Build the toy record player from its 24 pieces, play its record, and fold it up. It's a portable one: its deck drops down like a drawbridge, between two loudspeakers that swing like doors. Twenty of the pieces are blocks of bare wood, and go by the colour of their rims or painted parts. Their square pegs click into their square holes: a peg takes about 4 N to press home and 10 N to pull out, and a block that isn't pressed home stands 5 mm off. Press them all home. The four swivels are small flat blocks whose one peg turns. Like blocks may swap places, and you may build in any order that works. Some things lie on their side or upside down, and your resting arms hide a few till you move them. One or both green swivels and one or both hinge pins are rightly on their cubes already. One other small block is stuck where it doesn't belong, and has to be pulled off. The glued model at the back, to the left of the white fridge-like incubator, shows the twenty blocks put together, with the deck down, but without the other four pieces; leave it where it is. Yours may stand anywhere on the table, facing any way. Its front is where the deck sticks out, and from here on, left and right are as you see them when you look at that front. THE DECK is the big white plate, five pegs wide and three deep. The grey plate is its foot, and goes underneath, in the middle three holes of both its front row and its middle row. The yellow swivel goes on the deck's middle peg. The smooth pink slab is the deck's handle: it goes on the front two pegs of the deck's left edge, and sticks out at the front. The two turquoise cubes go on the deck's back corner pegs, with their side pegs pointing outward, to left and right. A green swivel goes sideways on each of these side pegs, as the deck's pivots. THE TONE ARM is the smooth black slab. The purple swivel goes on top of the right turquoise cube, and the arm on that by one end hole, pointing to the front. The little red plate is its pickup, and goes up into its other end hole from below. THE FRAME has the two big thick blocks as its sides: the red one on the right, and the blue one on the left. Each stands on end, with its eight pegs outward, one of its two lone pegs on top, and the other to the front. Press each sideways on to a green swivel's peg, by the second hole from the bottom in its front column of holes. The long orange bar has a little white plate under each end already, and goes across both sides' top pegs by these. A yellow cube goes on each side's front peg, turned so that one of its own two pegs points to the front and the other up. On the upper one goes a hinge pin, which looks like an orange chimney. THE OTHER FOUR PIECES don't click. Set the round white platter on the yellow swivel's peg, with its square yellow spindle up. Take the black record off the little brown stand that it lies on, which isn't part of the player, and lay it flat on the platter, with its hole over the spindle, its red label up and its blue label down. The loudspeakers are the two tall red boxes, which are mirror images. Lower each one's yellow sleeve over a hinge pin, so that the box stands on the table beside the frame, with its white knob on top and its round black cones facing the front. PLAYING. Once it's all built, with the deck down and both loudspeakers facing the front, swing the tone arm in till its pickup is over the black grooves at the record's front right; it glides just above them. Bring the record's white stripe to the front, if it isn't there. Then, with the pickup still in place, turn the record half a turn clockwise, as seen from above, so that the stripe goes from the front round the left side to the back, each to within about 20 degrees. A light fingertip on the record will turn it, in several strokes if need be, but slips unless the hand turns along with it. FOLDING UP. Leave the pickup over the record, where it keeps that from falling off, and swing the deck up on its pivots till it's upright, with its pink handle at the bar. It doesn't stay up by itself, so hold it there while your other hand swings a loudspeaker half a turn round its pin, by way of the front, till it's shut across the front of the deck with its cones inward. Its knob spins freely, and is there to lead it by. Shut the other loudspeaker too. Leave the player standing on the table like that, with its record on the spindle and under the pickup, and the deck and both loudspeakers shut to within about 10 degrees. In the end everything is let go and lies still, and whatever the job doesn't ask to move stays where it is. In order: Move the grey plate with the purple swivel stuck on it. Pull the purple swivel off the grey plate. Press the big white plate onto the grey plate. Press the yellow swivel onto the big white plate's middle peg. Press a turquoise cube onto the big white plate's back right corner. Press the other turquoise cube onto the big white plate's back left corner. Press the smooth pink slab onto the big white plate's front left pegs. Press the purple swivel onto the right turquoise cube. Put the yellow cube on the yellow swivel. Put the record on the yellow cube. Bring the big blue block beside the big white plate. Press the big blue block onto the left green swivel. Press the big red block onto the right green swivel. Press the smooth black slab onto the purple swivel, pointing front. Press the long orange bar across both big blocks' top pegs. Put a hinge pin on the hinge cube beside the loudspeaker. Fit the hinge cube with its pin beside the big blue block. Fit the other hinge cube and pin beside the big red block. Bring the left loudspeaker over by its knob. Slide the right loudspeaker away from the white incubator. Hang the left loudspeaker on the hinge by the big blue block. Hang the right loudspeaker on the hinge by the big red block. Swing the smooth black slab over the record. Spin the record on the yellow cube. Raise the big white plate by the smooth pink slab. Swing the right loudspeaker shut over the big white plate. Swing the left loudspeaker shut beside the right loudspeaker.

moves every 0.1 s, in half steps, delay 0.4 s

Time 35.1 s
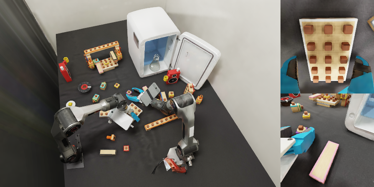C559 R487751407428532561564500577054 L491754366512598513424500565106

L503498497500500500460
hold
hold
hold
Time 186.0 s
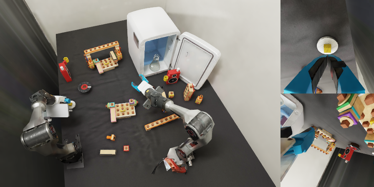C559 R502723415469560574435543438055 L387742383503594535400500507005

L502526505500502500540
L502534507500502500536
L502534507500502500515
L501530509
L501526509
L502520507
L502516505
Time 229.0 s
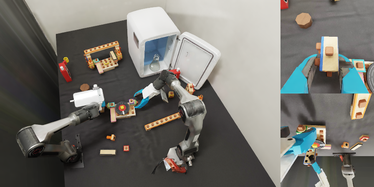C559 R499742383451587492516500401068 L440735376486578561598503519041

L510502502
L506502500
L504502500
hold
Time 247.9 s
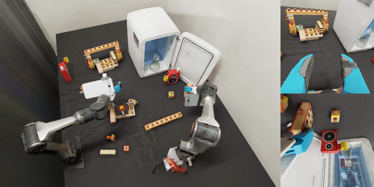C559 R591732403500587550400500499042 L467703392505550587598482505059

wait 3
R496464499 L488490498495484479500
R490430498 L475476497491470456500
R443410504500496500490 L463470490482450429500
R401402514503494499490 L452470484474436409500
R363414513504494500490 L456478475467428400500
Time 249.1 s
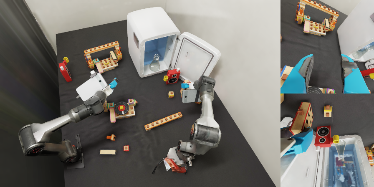C559 R577720404497588547400500494042 L461698391502558581575446537059

R355464482511498504490 L513512454450424398500
R355486471509498503490 L525518452447424401500
R354504467507496505490 L533520452444424404500
R368534464504496501490 L541522453441422407500
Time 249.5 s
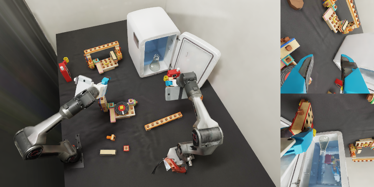C559 R551715402493588548401498488042 L459698387506573568515431571059

R382556462501496498490 L547522455437420410500
R409566470 L550526459432420415500
R427566479503498497490 L555530461426420417500
R445552492 L556536465422420422500
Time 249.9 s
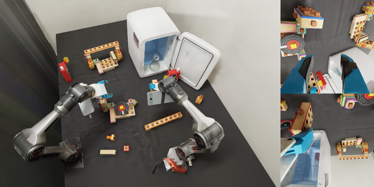C559 R526716395489587549401497484042 L462701381520584551452463579059

R454540502 L557538468419420425500
R471518508506500500490 L555540473415422430500
R483502511 L553540479414422434500
R494496511 L551538485410422437500
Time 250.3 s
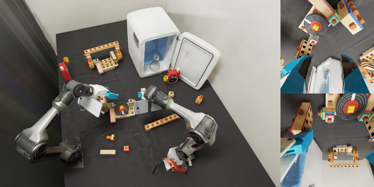C559 R513729389491588547402499482042 L468705377539586534416518550059

R497496509 L548538490408422438500
R497496509 L543538499407420440500
R497496509 L539538504406420443500
R497496507 L534540513405422445500
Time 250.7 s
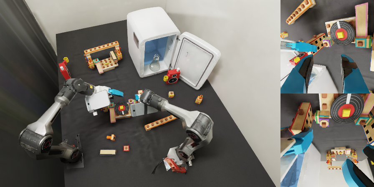C559 R510732389491588547401499483041 L475712375557580518420559493059

R499496504 L530542518404422447500
L524546522411426454500
L519548522415430458500
L518550520425442466500
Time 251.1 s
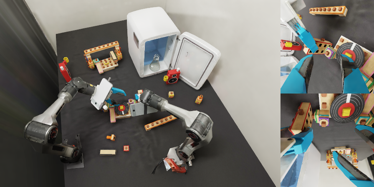C559 R509731390491587549402499483041 L480720375573567509455558432059

L518550515435450469500
L526542510455466479500
L537532505470478484500
L532516501485488490500
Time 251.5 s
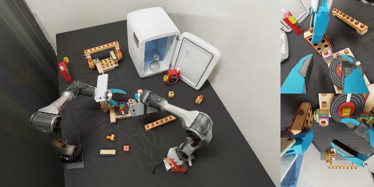C559 R509731390491587549402500483041 L482729379582556512499523403059

L524504494492494493500
L514498490495498496500
L510496491495500496500
L510496491495500496500
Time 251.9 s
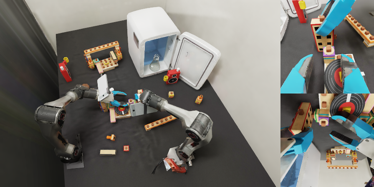C559 R509731390491587549402500483041 L485736382584552515516504401059

L510496491
L508496490
L507496492
L505498493
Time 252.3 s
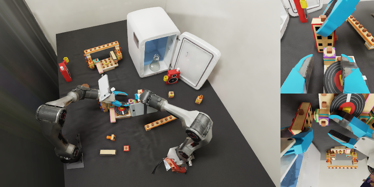C559 R509731390491587549402500483041 L485736382584552516517503401059

L505498493
L502500494
hold
hold
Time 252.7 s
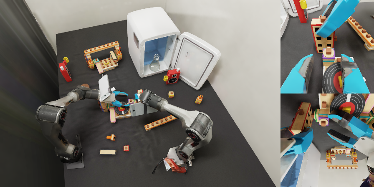C559 R509731390491587549402500483041 L486736381585551515517501401059

hold
hold
L511506504
L523512507
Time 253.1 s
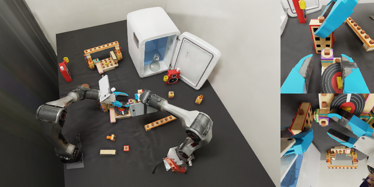C559 R509731390491587549402500483041 L487736381585551514517500401059

L529516509
L529516515
L525512520506498500500
L521510523506498500500
L517506523506498500500
L513504522506498502500
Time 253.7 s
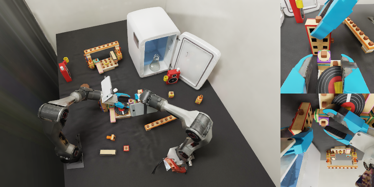C559 R509731390491587549402500483041 L491739379585550513516498401059

L508500520506498502500
L502498518506498502500
L500498517506498502500
L498498516506498502500
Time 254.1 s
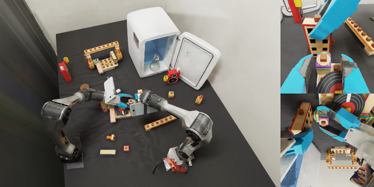C559 R509731390491587549402500483041 L494741380586550513516498401059

L499498515506498502500
L499496515506498502500
L500496513
L499496508
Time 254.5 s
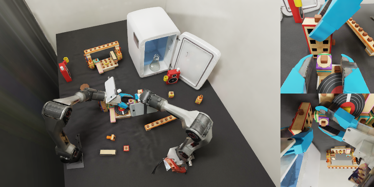C559 R509731390491587549402500483041 L495741381585550513516498401059

L500498504
hold
L500498500501500498460
L500498500501500498460
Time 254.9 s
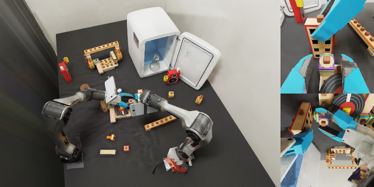C559 R509731390491587549402500483041 L495741382585551515517500402059

L500498500500500500460
L499500497500500500471
L499500497498500499471
L499500497500500500471
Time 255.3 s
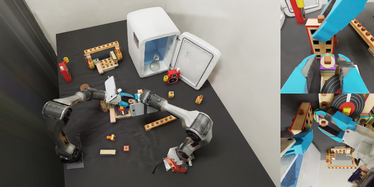C559 R509731390491587549402500483041 L495740383585550515517501401029

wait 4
R497500503
R492500504
R490500505
R486500508500498500490
R487502506
R488506504
R489506502
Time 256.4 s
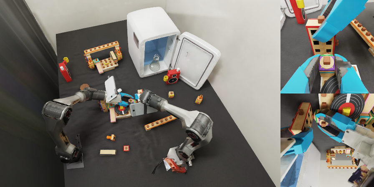C559 R509731390491587549402499482041 L495740383585550516517501401029

R487506501
R489506500
R489508500
R489508502
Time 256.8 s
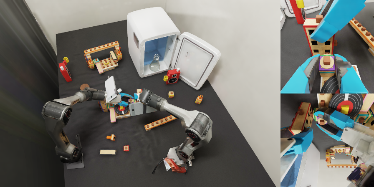C559 R508730390490586549402499482041 L495740383585550516517502401029

R489506502
R489504502
R490504503
R490504505
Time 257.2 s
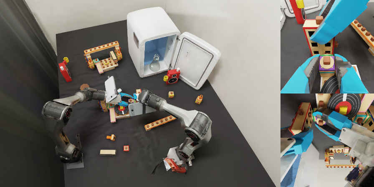C559 R507731390491587549402500482041 L495740382585550516517502401029

R490504505
R490504505
R490504503
R490502503
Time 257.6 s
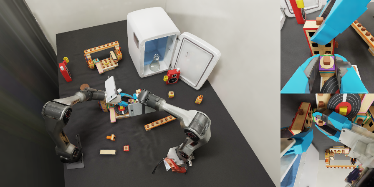C559 R507731390491587549402500482041 L495740382585550516517502401029

R491500501
R491498501
R494498500
R494498500
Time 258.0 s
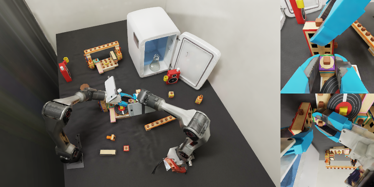C559 R507731390492587549402501482041 L495740382585550516517501401029

hold
hold
hold
R496500499
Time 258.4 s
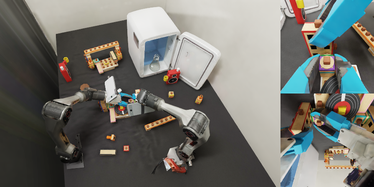C559 R505731390491587549402500481041 L495740382585550516517501401029

R493500497
R478496496500500506490 L504496500499502497490
R463492495500498511490 L505492498
R451488494501494515490 L508490496
R438484494504494518490 L513488494500504496490
R427478494504492523490 L515486495500504494490
R417474494505492527490 L515484493498504493490
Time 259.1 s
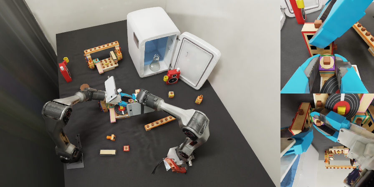C559 R505731390491587549402500482041 L495740382585550516517501402029

R410470496504490529490 L518482492498504493490
R400464495505490532490 L522478491499504491490
R389458495506488536490 L526476488499506491490
R390458493506490536490 L526476488499506491490
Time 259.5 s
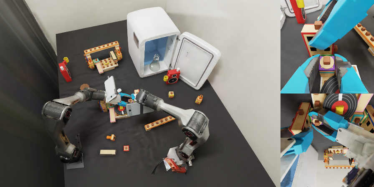C559 R504732390490587549402498482041 L494740383585550516517501402029

R391458494506490536490 L526476488499506491490
R393458494506490536490 L526476488499506491490
R393458494506490536490 L526476488499506491490
R394458492506490536490 L528476489499506491490
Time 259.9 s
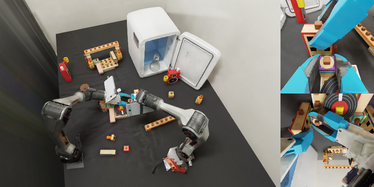C559 R503732390489587549402498481043 L494740383585551516518501402030

R394458492506490536490 L528476487499506491490
R394458492506490536490 L526478488499506491490
R394458492506490536490 L526478488499506491490
R394458492506490536490 L526478488499506491490
R394458492506490536490 L526478488499506491490
R394458492506490536490 L526478488499506491490
R394458492506490536490 L526478488499506491490
R394458492506490536490 L526478488499506491490
R394458492506490536490 L526478488499506491490
R394458492506490536490 L526478488499506491490
R394458492506490536490 L526478488499506491490
R500500500500500500490 L500500500500500500490
hold
R492498499
R491498497
R491498497499500504527 L482516508500496506527
R491498497499500504527 L461534518500492513527
R491498497499500502523 L463532518500492511522
R506506496499500497505 L466530517502492511500
R512508496 L471526515502494511500
R512508496 L471526515501494509500
R511508498 L472524513501494509500
R510508497 L474522514501494509500
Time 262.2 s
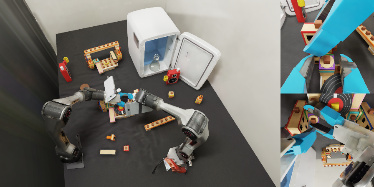C559 R500730390486586549402495481067 L493741383584551516518500402054

R510508497 L477520511502494507500
R510506497 L485516505500496504500
R509504499 L485514505
R506502500 L487514506
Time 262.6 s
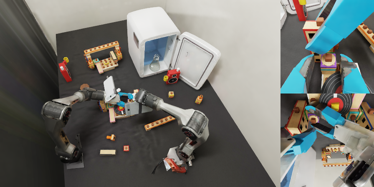C559 R500731390486586549402495481067 L492742384583553517520501402054

R506500502 L490512505
R503498503 L490510505
R503498503 L492510504
L493510502
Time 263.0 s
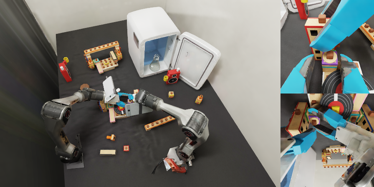C559 R501731390487587548402496481067 L491742384583553518521500402054

L496508500
L496508500
L496508500
L496508500
L496506500
L496506500
L497506501
L497506501
L497504501
L497504501
L497504501
L497504501
L497504501
L497504501
L497504501
R503468491 L497504501
R508436479 L498504499
R481414453499484502500
R449410425500468504500
R413442395499446502500
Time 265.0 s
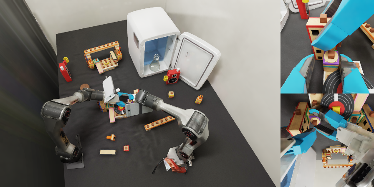C559 R502729390488586549402497482067 L491742384583553518521501402054

R395472375499434502500
R393500364498428499500
R396514356498426499500
R402526350500426500500 L484474496
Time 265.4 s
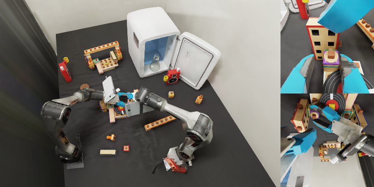C559 R496716381480585548405495468067 L491742384583553518521501402054

R408532346502426501500 L469446493
R420538342502426501500 L449410498507502503500
R429542341502426501500 L444380502515504501500
R443552338502428501500 L456370550545506506500
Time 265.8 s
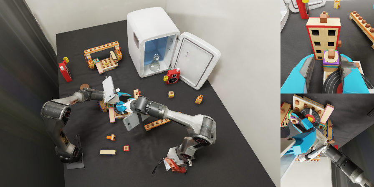C559 R479716360464586536425496434067 L490742384583553519521501402054

R452558337502430501500 L473364595571510510500
R466564346502438501500 L495364618589514514500
R474566358502442501500 L501368624596518519500
R481570384502454501500 L498366625597516526500
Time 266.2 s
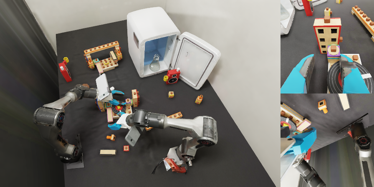C559 R468723336453586520457498410067 L475734388576559526522513403054

R484574405501462498500 L494360624597514532500
R486572439499476497500 L492362612589510535500
R486566463498486499500 L495364599582510537500
R489546479498494499500 L500376579571510533500
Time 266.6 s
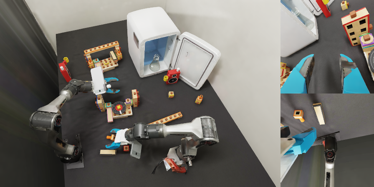C559 R464733314449586506489500401067 L467722410568554549508561421054

R493528485 L505386566561508531500
R495516490 L514400548547508522500
R498512493 L521408536539508517500
R498512495 L537422516525510503500
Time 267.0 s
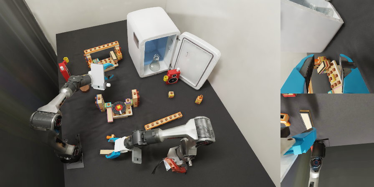C559 R462742307450587501499501400067 L457708430554545571483588457054

R498512495 L548432503514512492500
R500510496 L556440493508512484500
R501508496 L559444490504512482500
R501504496 L559446490504512482500
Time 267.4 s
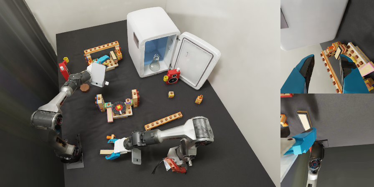C559 R462742306450586501500500400067 L451702438544540580464590475054

L557446489504512482500
L551454489504512484500
L536468490502510488500
L520480492503506493500
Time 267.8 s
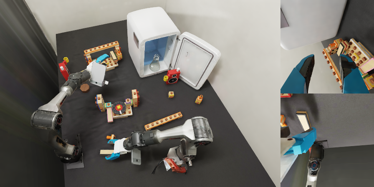C559 R462744306450587500500500400067 L452700438545539581464590476054

L508488496
L501492498
hold
hold
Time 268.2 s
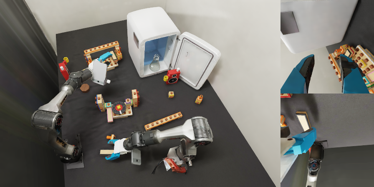C559 R462744306450587500500500400067 L458696437551535578469593479054

hold
hold
hold
hold
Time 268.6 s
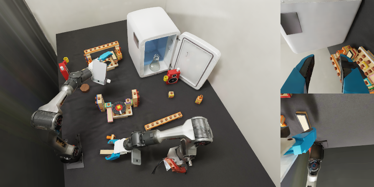C559 R462744306450587500500500400067 L458694437551534579470593480054

hold
hold
hold
hold
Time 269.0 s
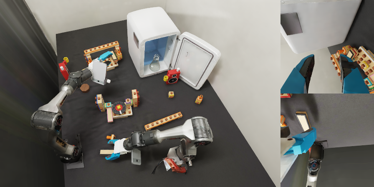C559 R462744306450587500500500400067 L458695437551534579469593480054

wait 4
R496512500500500500491
R492526499500500500491
R489534500500502500495
R491536501
R493532502
R493528502
R495522502
R495518502
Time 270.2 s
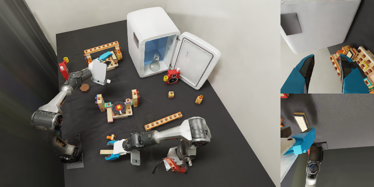C559 R460748305450587500500500400059 L458695437551534579469593480054

R497510503
R499506504
R500504504
R501504503
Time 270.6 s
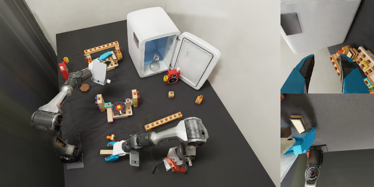C559 R459752305450587500500500400059 L458695437551534579469593480054

R501504503
R503502503
R501502503
hold
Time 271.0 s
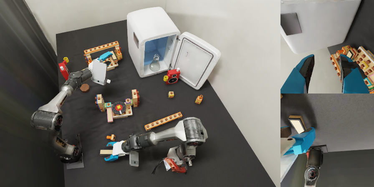C559 R459752305450587500500500400059 L458695437551534579469593480054

hold
hold
R500500500499498502460
R500500500499498502460
